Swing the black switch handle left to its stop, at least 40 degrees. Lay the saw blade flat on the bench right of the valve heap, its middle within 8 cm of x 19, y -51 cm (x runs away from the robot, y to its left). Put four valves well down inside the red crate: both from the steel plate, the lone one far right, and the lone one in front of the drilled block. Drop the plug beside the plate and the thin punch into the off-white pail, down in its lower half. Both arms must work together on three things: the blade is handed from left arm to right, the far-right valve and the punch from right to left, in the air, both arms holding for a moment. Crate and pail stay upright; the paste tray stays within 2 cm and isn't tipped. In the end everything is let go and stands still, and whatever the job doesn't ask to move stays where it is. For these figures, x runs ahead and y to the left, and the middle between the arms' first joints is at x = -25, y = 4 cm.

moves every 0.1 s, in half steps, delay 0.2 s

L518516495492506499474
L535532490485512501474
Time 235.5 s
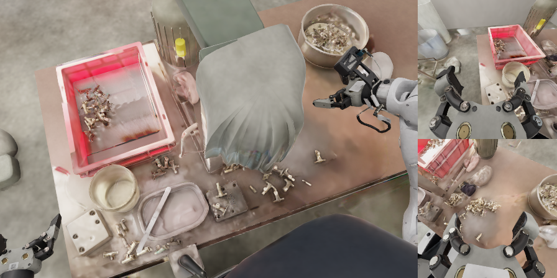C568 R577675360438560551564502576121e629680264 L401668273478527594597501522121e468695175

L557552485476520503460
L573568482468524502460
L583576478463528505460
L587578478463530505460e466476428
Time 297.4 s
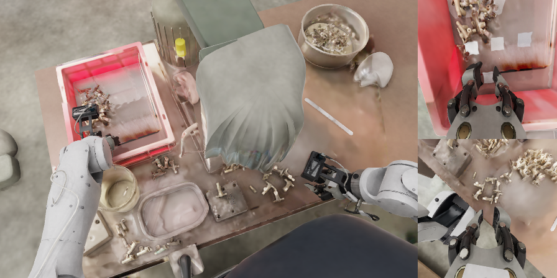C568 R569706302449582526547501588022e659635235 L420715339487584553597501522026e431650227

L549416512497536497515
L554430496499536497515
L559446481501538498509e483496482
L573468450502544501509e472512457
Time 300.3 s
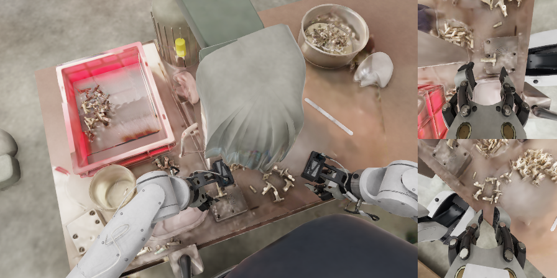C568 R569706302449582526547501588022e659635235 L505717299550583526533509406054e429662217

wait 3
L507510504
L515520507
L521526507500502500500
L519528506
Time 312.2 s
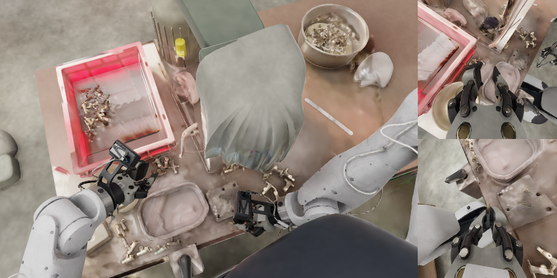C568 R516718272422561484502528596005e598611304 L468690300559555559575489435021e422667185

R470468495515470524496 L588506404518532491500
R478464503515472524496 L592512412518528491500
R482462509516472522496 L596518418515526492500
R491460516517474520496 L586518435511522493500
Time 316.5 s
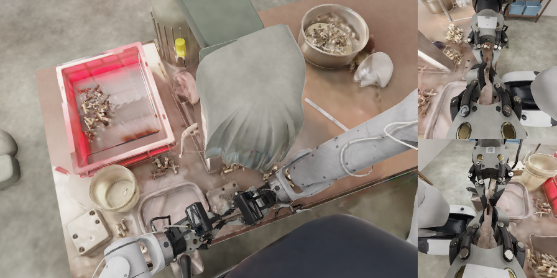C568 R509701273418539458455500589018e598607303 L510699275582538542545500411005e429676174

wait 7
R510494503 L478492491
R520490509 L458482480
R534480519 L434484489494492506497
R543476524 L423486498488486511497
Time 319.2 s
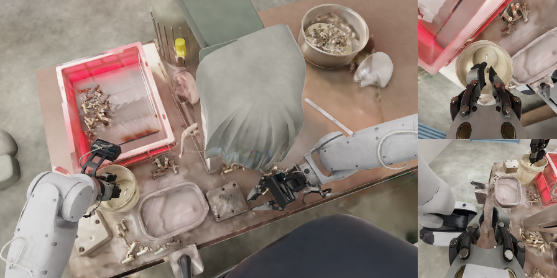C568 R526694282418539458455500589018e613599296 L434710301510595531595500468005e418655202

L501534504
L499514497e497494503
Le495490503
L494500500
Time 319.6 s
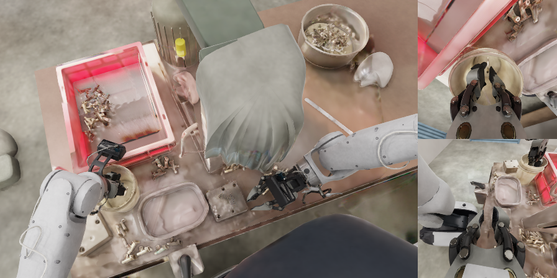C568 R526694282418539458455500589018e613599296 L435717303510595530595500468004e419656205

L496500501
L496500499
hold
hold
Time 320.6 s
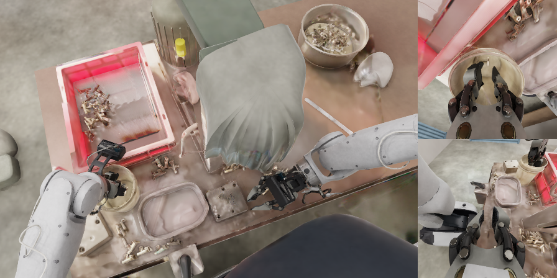C568 R526694282418539459455500589018e613599296 L434717303510595530595500468018e419655205

hold
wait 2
L498478493
L494456486
L491430482
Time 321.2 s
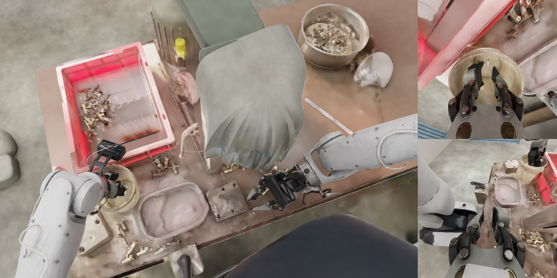C568 R526694282418539459455500589018e613599296 L434716302510595530595500468018e418654204

L490418478
L490412478e473448481
L491412476e473442481
L488430479
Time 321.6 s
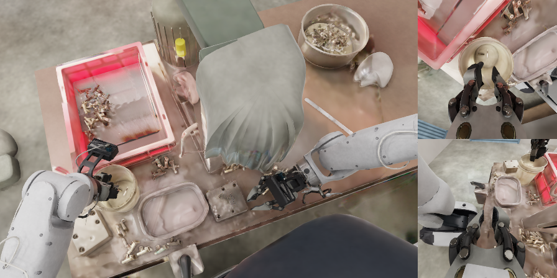C568 R526694282418539459455500589018e613599296 L433701297511595530595499469018e415649201

L492448485
L496472492
L498488499e496482499
Le496486501
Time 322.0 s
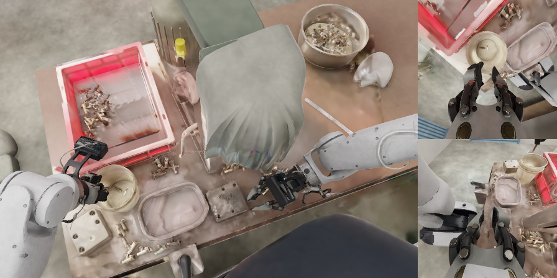C568 R526694282418539459455500589018e613599296 L431690294510595530595500468018e412642198

hold
hold
hold
hold
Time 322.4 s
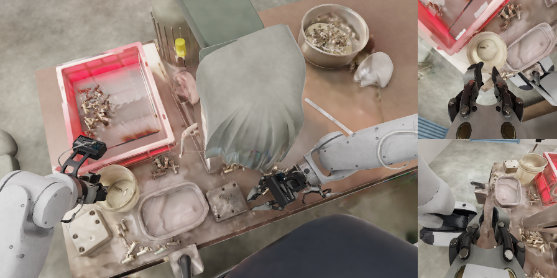C568 R526694282418539459455500589018e613599296 L431690294510595530595500468018e411641198

hold
hold
hold
hold
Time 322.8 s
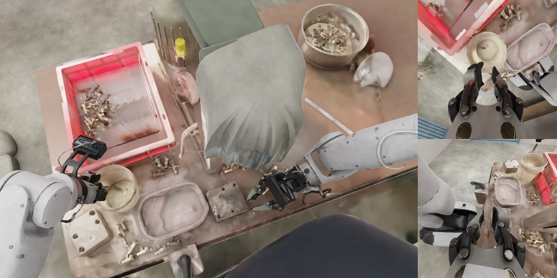C568 R526694282418539459455500589018e613599296 L431690294510595530595500468018e411641198

hold
hold
hold
hold
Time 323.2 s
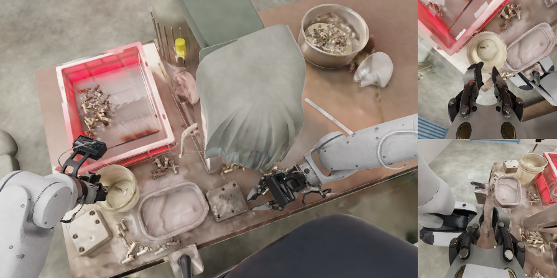C568 R526694282418539459455500589018e613599296 L431690294510595530595500468018e411641198

hold
hold
hold
hold
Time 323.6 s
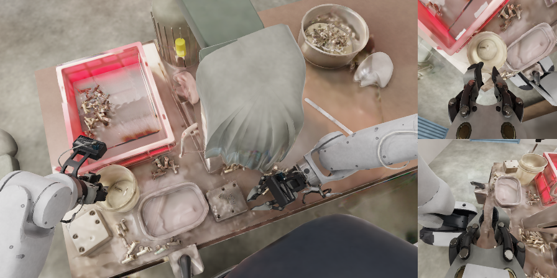C568 R526694282418539459455500589018e613599296 L431690294510595530595500468018e411641198

done
